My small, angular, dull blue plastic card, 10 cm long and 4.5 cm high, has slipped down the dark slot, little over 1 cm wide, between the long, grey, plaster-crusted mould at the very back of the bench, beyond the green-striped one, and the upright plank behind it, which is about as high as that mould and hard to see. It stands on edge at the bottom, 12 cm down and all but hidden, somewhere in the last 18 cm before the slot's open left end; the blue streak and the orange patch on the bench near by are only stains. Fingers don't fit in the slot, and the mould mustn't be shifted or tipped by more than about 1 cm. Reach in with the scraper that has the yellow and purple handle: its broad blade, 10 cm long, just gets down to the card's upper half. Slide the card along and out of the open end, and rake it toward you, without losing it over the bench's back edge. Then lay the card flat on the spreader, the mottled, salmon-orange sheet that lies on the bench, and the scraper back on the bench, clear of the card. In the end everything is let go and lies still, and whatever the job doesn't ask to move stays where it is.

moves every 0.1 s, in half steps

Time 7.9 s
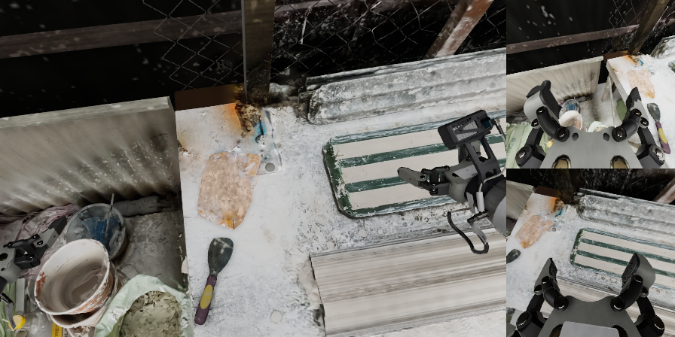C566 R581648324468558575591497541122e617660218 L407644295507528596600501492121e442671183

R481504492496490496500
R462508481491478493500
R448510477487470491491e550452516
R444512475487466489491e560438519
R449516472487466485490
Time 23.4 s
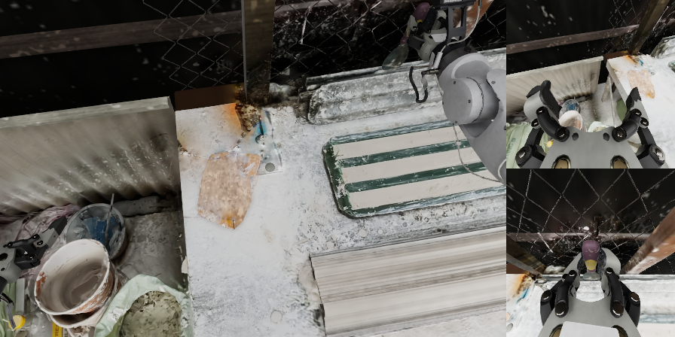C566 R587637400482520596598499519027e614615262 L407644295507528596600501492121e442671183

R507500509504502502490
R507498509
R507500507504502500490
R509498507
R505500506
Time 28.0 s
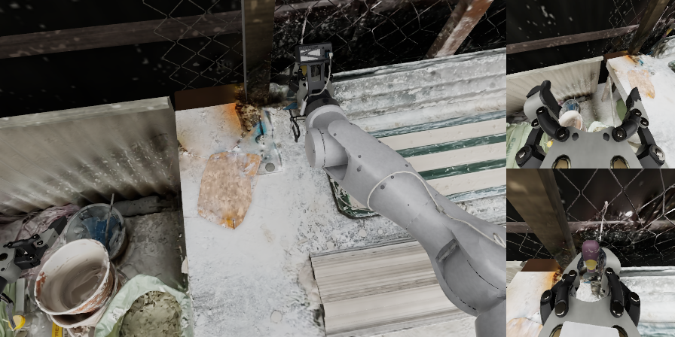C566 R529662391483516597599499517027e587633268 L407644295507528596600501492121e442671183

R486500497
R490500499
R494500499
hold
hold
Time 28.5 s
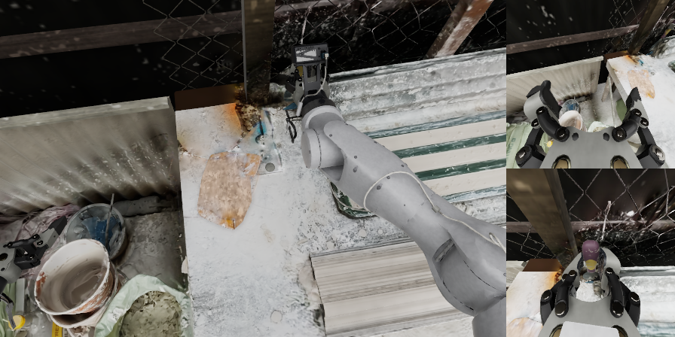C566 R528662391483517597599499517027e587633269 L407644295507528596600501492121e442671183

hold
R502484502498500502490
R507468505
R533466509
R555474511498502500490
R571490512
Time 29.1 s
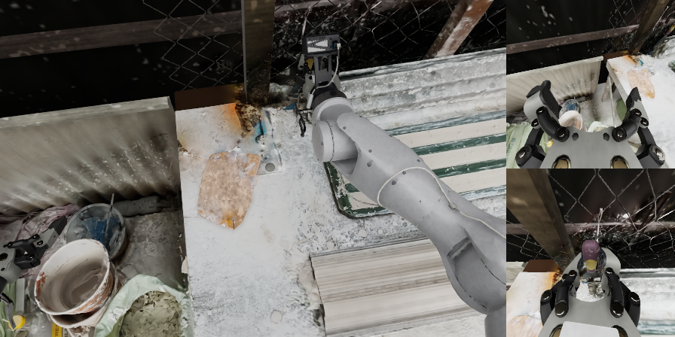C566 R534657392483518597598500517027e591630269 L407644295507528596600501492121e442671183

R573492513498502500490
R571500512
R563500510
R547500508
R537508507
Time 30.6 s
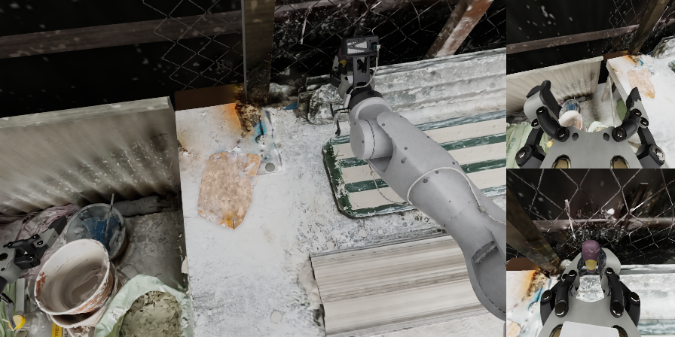C566 R553662395484519597599500517027e598630266 L407644295507528596600501492121e442671183

hold
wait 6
R494500499
R488500495
R479500494
R475500494
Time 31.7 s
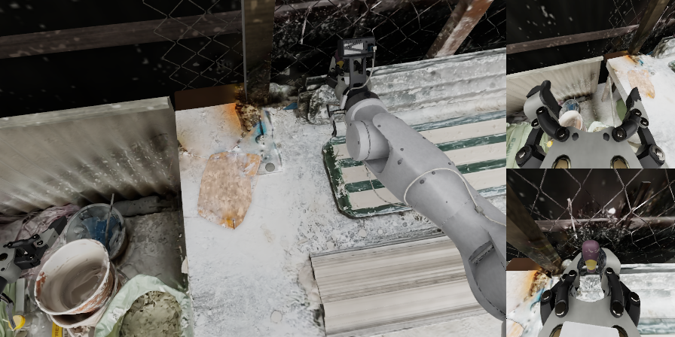C566 R550663395484519597599500516027e598631266 L407644295507528596600501492121e442671183

R471500495
R467500493
R463500491
R459500492
R459502492
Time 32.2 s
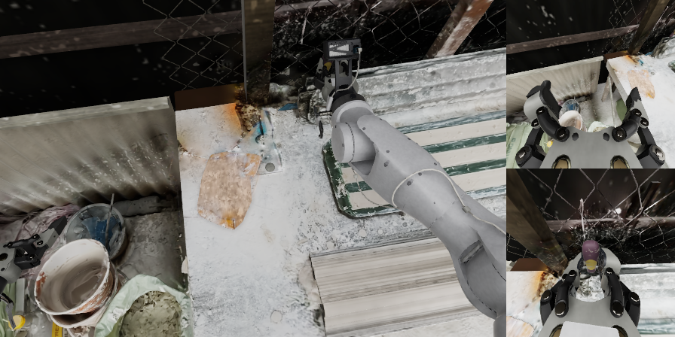C566 R543662393484519597599501516027e594631267 L407644295507528596600501492121e442671183

R457500492
R459500494
R457500494
R476500496
R478498496
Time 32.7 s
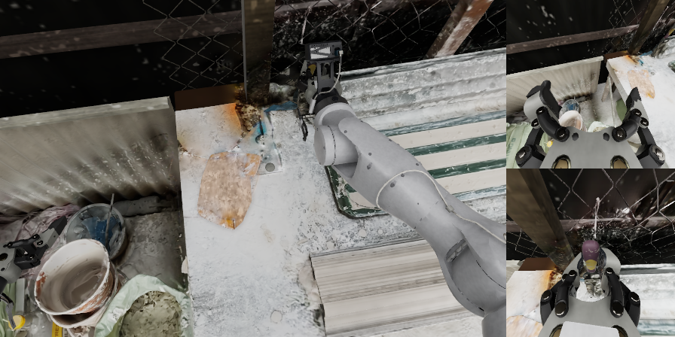C566 R535663392483519597599501517027e590632268 L407644295507528596600501492121e442671183

R480498496
R474498496
R484500497
R488498499
R490498499
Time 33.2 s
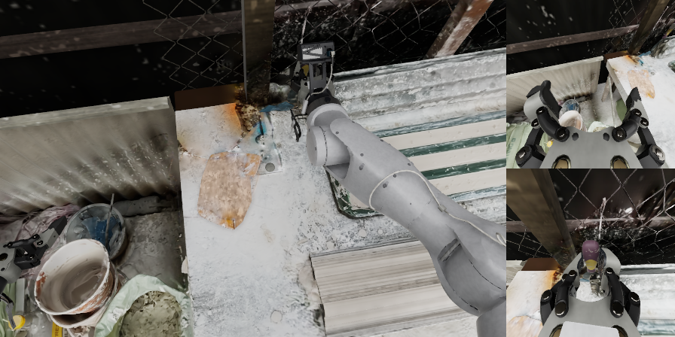C566 R530662391484519597599501516027e588632269 L407644295507528596600501492121e442671183

R486498497
R486500497
R488500497
R490500499
R494500499
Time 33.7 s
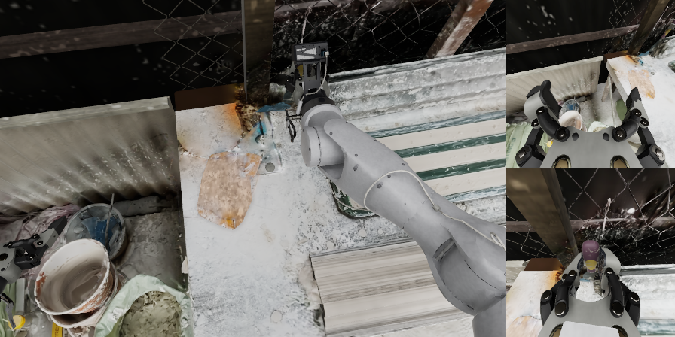C566 R528662391484519597599501516027e586632269 L407644295507528596600501492121e442671183

R496500498
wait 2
R498480502
R500462504
R479464516500500500490
R458480528498500498490
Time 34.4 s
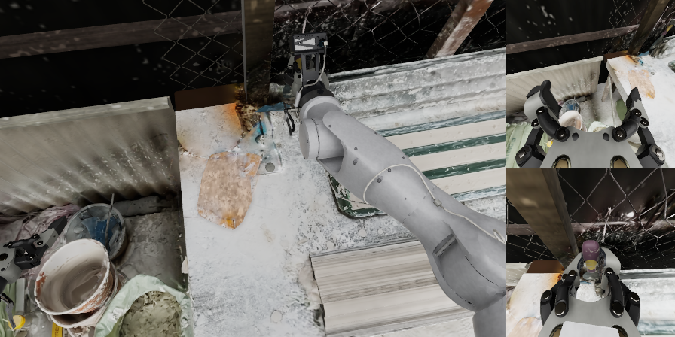C566 R525658393484520597599500516027e584630270 L407644295507528596600501492121e442671183

R437508516
R434524504
R456546498
R478558496
R496552496
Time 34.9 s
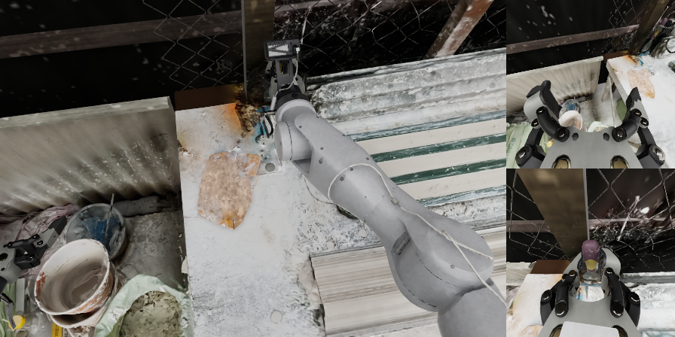C566 R515666394483521596599500517027e570632270 L407644295507528596600501492121e442671183

R500542496
R501524490
R503516486
R506506479
R510502473
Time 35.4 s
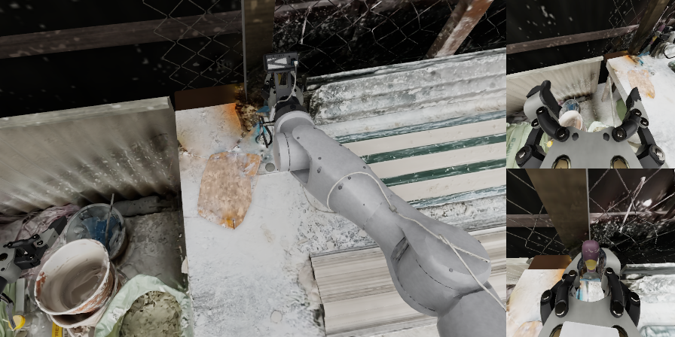C566 R515670390484521596599500517027e572635269 L407644295507528596600501492121e442671183

R509502467
R509504465498498500490
R510504455498492500490
R515502446500488500490e576520479
R523504444500486498490e582520473
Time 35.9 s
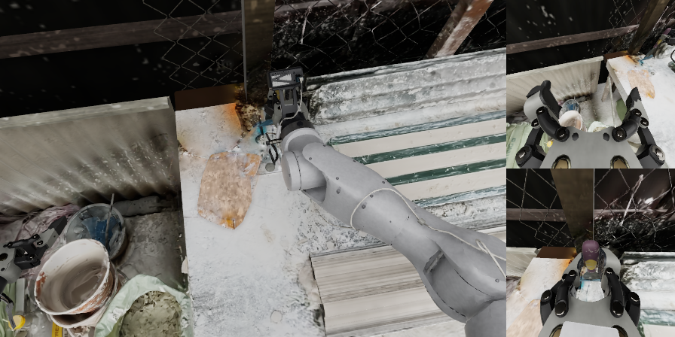C566 R516670379477521595597500523027e586638266 L407644295507528596600501492121e442671183

R529506443498486500490
R535502445500490500490
R537500444500494500490
R537502444
R537502444500502500490
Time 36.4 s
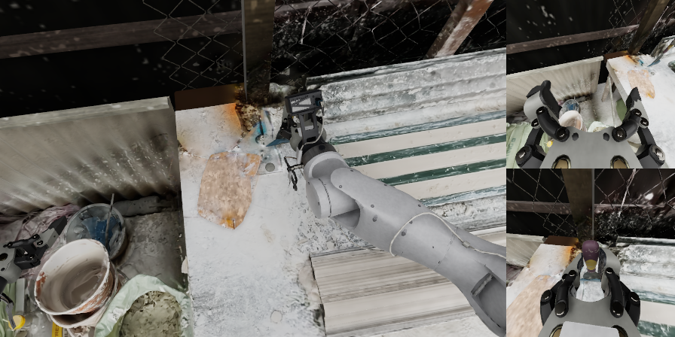C566 R523670365471521593596500529027e603639259 L407644295507528596600501492121e442671183

R535504445
R531504443500504500490
R529502443500508500490
R521500442500510500490e523520468
R515498442500514500490e511528471
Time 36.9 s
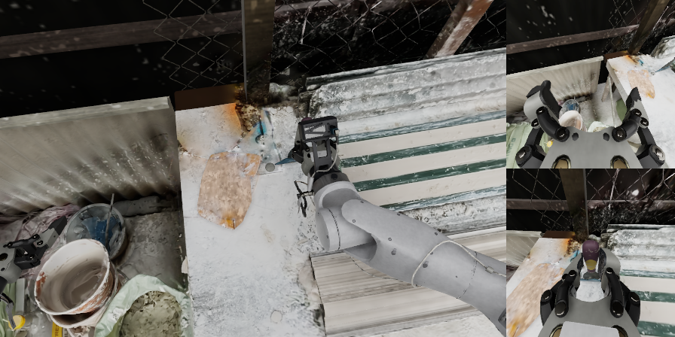C566 R530670351479521595598499522027e611641252 L407644295507528596600501492121e442671183

R513502443498518500490
R506486455498510500490
R499466468500504502490
R505470471
R503488468
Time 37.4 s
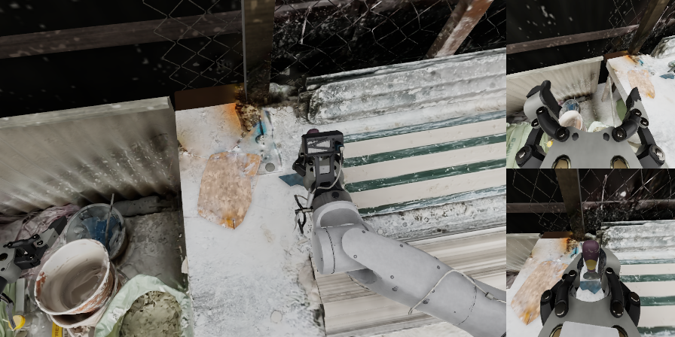C566 R532665341486521597599499515027e611650244 L407644295507528596600501492121e442671183

R503494472500498502490
R503494484
R505498488
R503496488502500500490e498520474
R503498486e495526468
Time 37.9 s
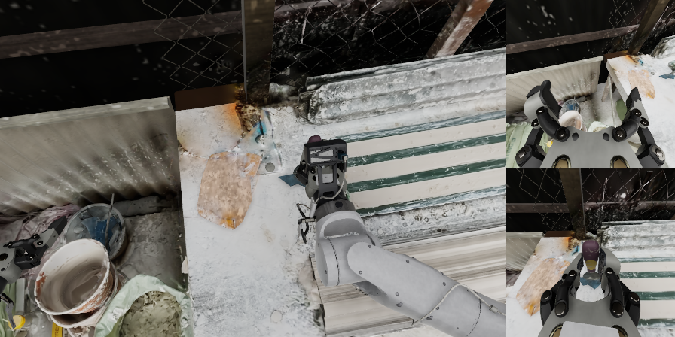C566 R532663337484519597599499516027e612653239 L407644295507528596600501492121e442671183

R503504484502500502490
R501502486
R501500488
R503496488502498502490e495520470
R501500492e494522472
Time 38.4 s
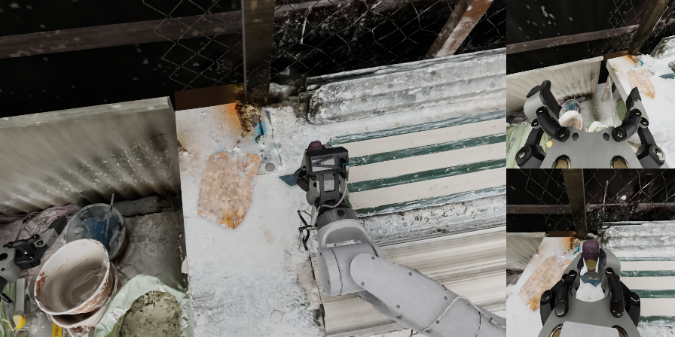C566 R532663334483517597598500517027e612657235 L407644295507528596600501492121e442671183

R504506496
hold
hold
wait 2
R493502511488500497490
R484504522475500494490
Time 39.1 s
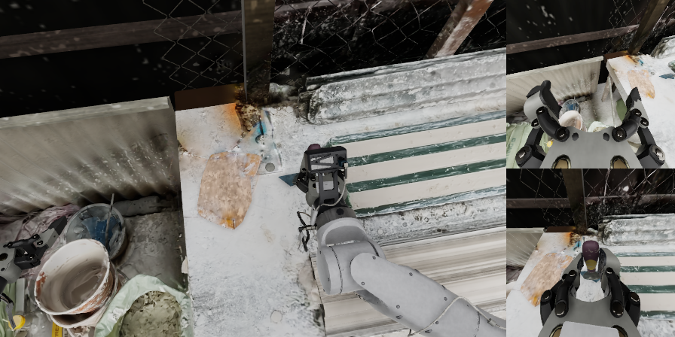C566 R532666334483526595599500517027e610657236 L407644295507528596600501492121e442671183

R476492528471502495490e462492552
R472492529467502495490e450494553
R470498525464500497490
R472498523463500495490
R471500517463500493490e445482553
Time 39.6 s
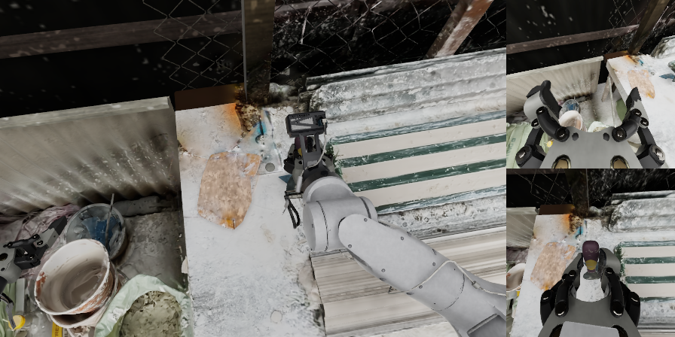C566 R526668339487557581599500517027e600652250 L407644295507528596600501492121e442671183

R471502513465500493490e438486546
R470510505464500497490
R472510501463500495490
R473518494463498493490
R473526488463498493490
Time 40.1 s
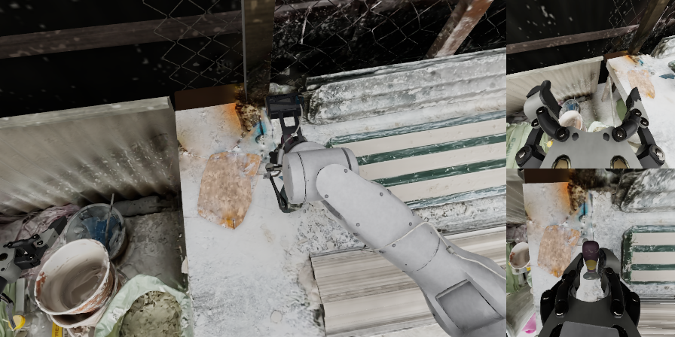C566 R520672338489580559598500518027e588647260 L407644295507528596600501492121e442671183

R474538480461498493490
R474542476461496493490
R484546477463496489490
R483550471463498489490
R481550464465498489490
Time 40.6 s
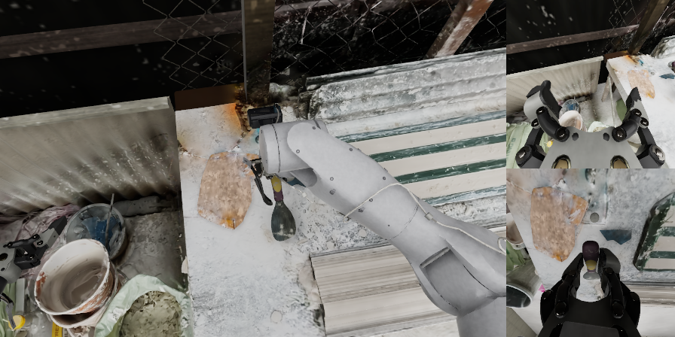C566 R513686329494597523598501521027e580634269 L407644295507528596600501492121e442671183

R480548462467496489490
R486540451473494492490
R489530441479496494490
R494520452485496493490
R496520452487496493490
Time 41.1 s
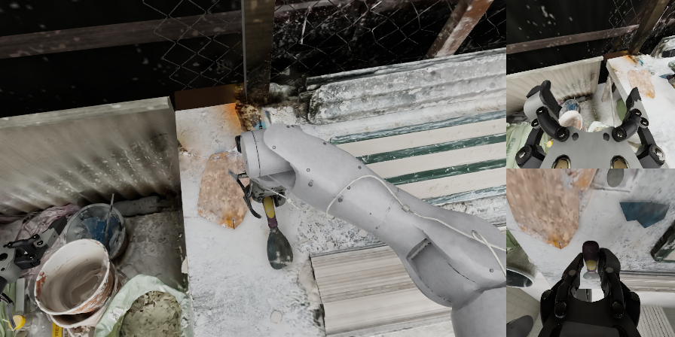C566 R509695316499600502597500524027e575628272 L407644295507528596600501492121e442671183

R495522442488496495490
R498520450490496497490
R500524454488496497490
R502528452488496495490e498492502
R500528454488496495490e496490502
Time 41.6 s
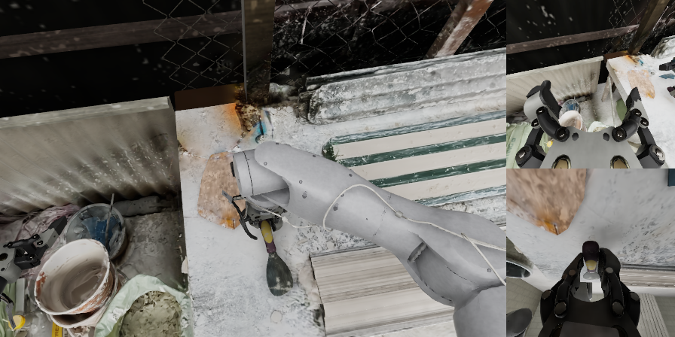C566 R508701303502600490596501528027e575628272 L407644295507528596600501492121e442671183

R502514476494498497490
R503516486496500496490
R501522486496500498490
R501524484494500499490e492490503
R503520488494500499490e490482505
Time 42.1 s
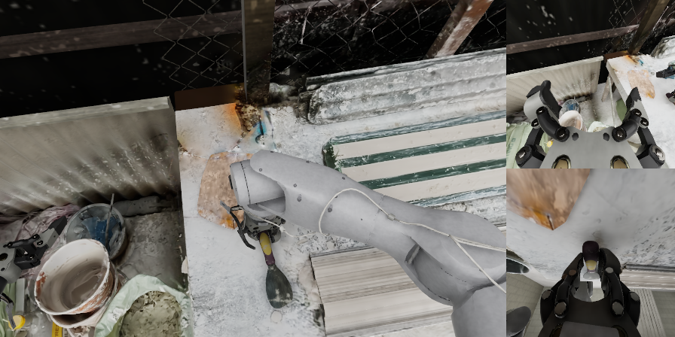C566 R508706298503599485596501528027e574627272 L407644295507528596600501492121e442671183

R506508501
R504508502
R502510500498500498490
R502514498e488484505
R500514496e488480505
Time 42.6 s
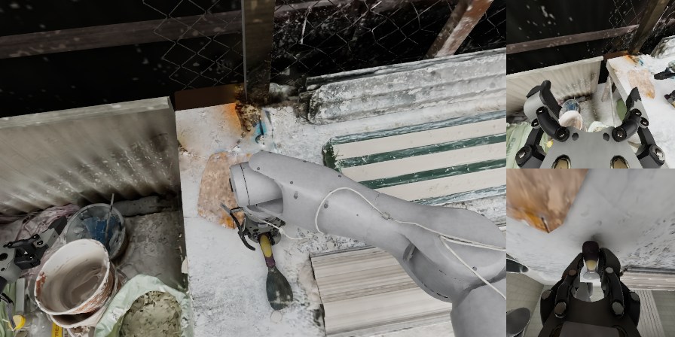C566 R508709297504598483596501529027e572625273 L407644295507528596600501492121e442671183

R504510504500500498490
R504508504
R502504502
Re496492502
hold
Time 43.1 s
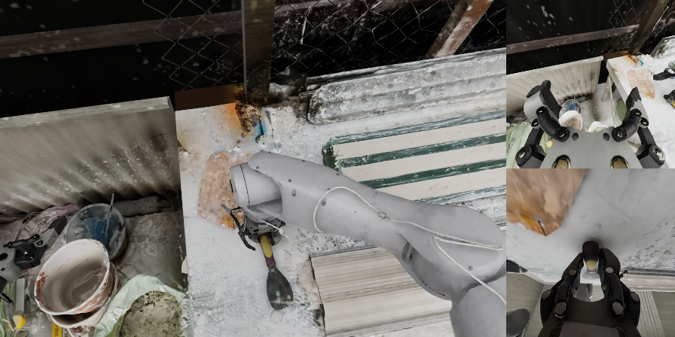C566 R508710297504598483596501528027e571624273 L407644295507528596600501492121e442671183

R502500504
hold
hold
hold
R502500498500500498516
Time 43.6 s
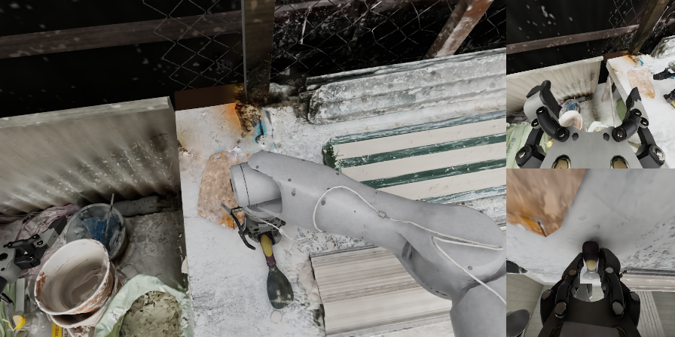C566 R508710298505598483596500528027e572623273 L407644295507528596600501492121e442671183

R502500500500500498516
R500470502504492502520
R503442506508482503510
R507444515510474503510e517438513
R510462521512470503506e513442509
